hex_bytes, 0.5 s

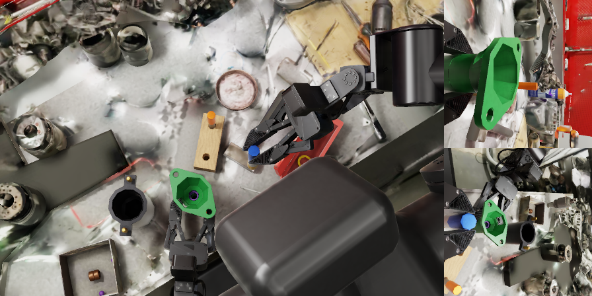R 61 968 206, -68 64 -36, -41 7 91, 23. L -62 1152 148, 6 24 97, 100 0 -6, 50. Camera 1203, 0 98 22, 100 0 0

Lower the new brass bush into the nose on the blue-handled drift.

A477E1AF67327E8810FFF800800800800800800EE7
